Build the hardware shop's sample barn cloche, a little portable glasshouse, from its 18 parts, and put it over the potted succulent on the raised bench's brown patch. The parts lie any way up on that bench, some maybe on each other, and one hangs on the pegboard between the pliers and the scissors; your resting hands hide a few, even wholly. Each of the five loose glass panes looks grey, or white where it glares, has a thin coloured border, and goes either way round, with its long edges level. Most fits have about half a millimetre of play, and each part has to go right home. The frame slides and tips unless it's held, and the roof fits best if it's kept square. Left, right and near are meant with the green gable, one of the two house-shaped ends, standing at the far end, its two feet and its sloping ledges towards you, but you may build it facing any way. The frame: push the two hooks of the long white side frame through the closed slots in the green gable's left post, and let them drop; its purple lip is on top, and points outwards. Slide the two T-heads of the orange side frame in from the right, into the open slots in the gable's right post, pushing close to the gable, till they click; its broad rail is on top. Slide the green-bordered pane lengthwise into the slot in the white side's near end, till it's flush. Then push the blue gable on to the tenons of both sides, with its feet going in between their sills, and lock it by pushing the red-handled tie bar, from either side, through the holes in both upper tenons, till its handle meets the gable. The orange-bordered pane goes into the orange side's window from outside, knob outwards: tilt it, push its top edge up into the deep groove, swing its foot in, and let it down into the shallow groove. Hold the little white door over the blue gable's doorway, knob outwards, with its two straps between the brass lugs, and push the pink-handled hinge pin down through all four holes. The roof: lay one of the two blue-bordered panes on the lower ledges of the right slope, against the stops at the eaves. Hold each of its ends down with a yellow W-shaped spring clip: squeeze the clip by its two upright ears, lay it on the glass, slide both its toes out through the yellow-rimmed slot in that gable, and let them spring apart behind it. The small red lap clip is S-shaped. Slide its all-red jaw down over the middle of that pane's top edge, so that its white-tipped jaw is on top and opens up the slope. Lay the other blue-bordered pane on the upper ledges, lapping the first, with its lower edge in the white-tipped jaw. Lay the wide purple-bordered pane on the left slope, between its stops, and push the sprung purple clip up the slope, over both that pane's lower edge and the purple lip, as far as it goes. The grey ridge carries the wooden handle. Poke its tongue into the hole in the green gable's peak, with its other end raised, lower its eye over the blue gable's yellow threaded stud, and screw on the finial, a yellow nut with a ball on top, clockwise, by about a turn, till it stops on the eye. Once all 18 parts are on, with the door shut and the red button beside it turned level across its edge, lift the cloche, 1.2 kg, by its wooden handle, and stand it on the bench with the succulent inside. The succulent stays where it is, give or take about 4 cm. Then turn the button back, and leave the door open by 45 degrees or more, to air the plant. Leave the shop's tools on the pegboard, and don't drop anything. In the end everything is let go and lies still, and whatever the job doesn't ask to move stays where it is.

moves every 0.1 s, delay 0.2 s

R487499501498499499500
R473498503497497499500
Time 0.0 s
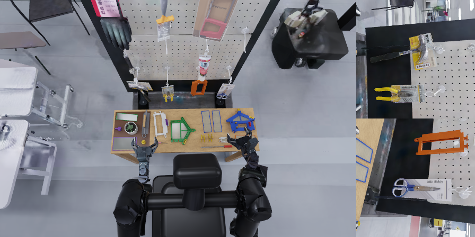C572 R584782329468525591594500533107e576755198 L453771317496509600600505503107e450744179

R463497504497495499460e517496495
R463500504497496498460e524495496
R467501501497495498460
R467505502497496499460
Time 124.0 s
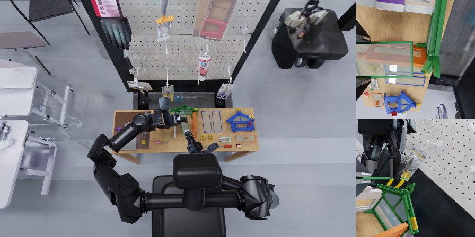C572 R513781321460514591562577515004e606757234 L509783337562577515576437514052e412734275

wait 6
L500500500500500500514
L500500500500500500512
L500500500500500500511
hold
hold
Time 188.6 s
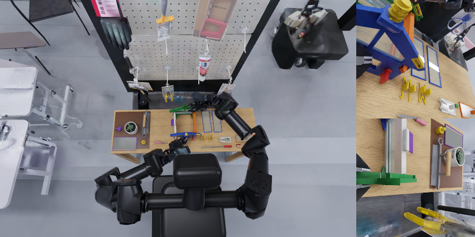C572 R516798364429571496495500600016e592736292 L513809318555554564544547423000e414752242

R501503498
R501503498
R500503498
R500503498
R501503498 L500501501
R501503498 L500501502501501500500
R501503498 L500501503
R501503498 L499502504502500501500
R501504498 L499501505
R501504497 L499501505
R501504497 L498500507
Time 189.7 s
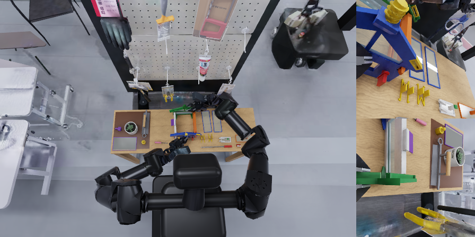C572 R516798364429571496495500600016e592736292 L513809319555553565543548424000e414752243

R501504497 L498500507501500500500
R501504497 L498500505
R501504497 L498500504
R501504497 L498499504
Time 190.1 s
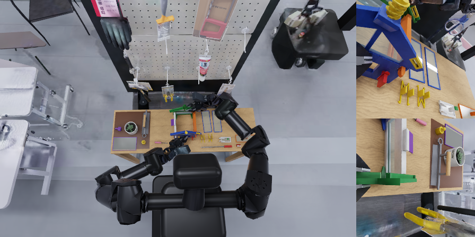C572 R516798364429571496495500600016e592736292 L513810320555553564543548424000e414752243

R500504497 L498499504
R501504497 L498499504
R501504497 L498499504
R501504497 L498499504
R501504497 L498499503
R500504497 L498499503
R500504497 L498499503
R501504497 L498499503
R501504498 L498499503
R501504497 L498499503
R500502499 L499500501
R499500500 L501501498500500500500
R500501500500500500523 L501501498500500500514
R500501499500499500522 L501501498499500500505
R500500499500499500518 L501501498
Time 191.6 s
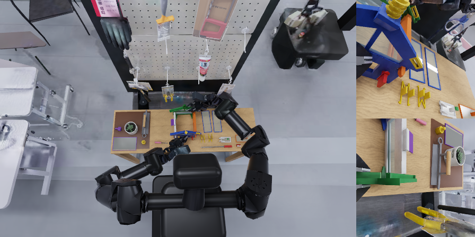C572 R516799364429571496495501600019e592736292 L513810321555553565543549424002e414752243

R499498501501500500505 L502501497
R498497501 L502501495
R499498501 L503502495499501499505
R500498502 L502502496499501499505
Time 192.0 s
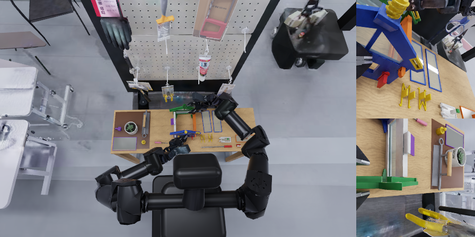C572 R516799363430571496495501600037e592736292 L513809321555552565543549424000e414752243

R500498502 L501503496499501500505
R499498501 L501503496499501500505
R499497501 L501503496499500500505
R499497501 L501502495499500500505
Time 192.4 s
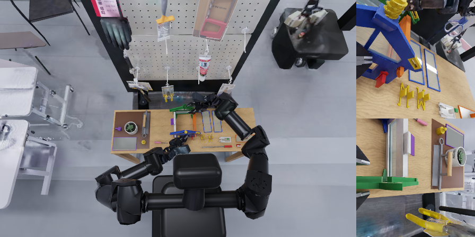C572 R516799364430571496495501600037e592736292 L513809321555552565543549424000e414752243

R499498502 L501502495499501500505
R499498502 L501502495499501500505
R499498502 L501503496
R499497502 L501503496
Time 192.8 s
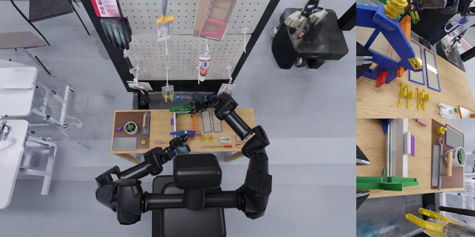C572 R516799363430571496495501600037e592736292 L513809321555552565543549424001e414752243

R499497501 L501502496
R499497501 L501502496
R499497502 L501502496
R499498502 L501502496
R499498502 L501502496
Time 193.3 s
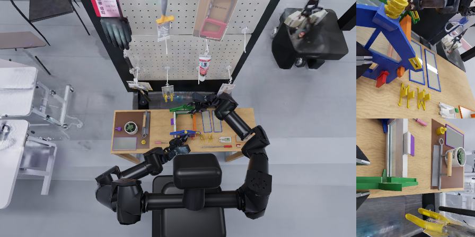C572 R516799364430571496495501600037e592736292 L513809321555552565543549424001e414752243

R499497501 L501502496
R499497501 L501502496
R499497502 L500501497
R499498502 L500501498
R499498502
